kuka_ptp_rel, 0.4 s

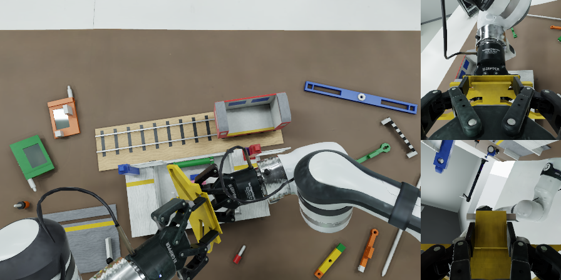R joints 133 -42 -98 -126 61 134 31, 410 57 221, -29 95 -14, -86 -32 -39, 40. L joints -111 -58 61 -145 91 150 -24, 393 13 297, 50 -67 -55, -86 -32 -39, 73. Camera 454 15 873, 15 -1 -99, 0 -100 1

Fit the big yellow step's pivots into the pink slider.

R: GRIP(0.3)
L: PTP_REL {A1 0.08, A2 0.28, A3 -0.03, A4 0.10, A5 -0.18, A6 0.25, A7 0.02}
L: GRIP(73.3)
